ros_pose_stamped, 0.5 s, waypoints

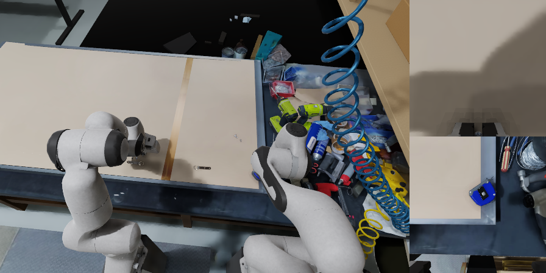R 330 -301 264, -1 2 -100, 0 -100 -2, 78. L 479 337 17, -1 1 -100, 0 -100 -1, 6. Camera -127 -40 1154, 55 3 -83, 9 -100 2
right_pose: {position: {x: 0.3304, y: -0.3014, z: 0.2642}, orientation: {x: -1.000, y: -0.001, z: 0.003, w: 0.009}}
right_gripper: {position: 0.0780}
left_pose: {position: {x: 0.4788, y: 0.3372, z: 0.0171}, orientation: {x: -1.000, y: -0.002, z: 0.007, w: 0.003}}
left_gripper: {position: 0.0065}

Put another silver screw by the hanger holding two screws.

left_pose: {position: {x: 0.4710, y: 0.3321, z: 0.0151}, orientation: {x: -1.000, y: 0.000, z: 0.002, w: -0.001}}
left_gripper: {position: 0.0192}
